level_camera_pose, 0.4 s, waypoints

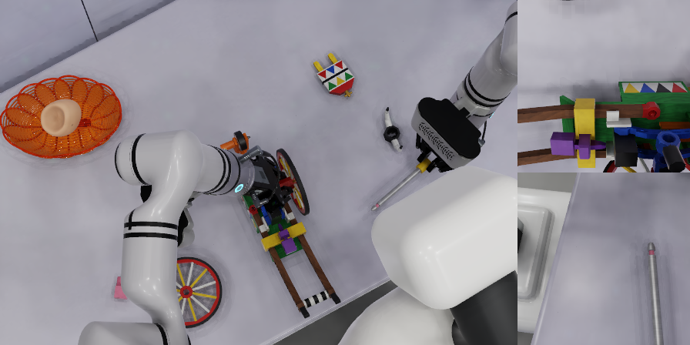R 258 1170 427, -18 97 -14, -65 -1 76, 13. L 33 1122 373, 45 87 20, -40 0 92, 18. Camera 1205, 0 94 33, 100 0 0
R564792357482597486435499576013 L508780343545587520460500592018

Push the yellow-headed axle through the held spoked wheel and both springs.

R552781358485596475448514585000 L508780343545587520460500592000
